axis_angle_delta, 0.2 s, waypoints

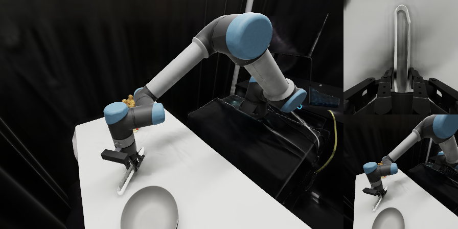R 757 -54 31, 0 0 -100, 68 -73 0, 27. Camera 797 370 549, -43 -72 -55, -85 53 -3

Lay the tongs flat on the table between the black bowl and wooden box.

rotation: 0.16 0.92 0.36 0.1; gripper: 6.6
